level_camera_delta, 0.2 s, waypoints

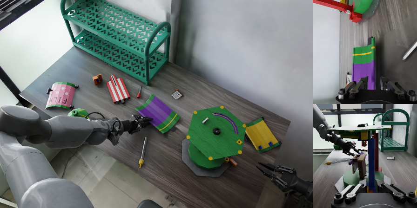R 394 944 295, -78 24 58, 60 0 80, 19. L -28 1051 540, 76 49 42, -36 86 -37, 27. Camera 1073, 0 86 52, 100 0 0

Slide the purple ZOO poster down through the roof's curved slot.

R500500500500500500501 L500499501500500500496
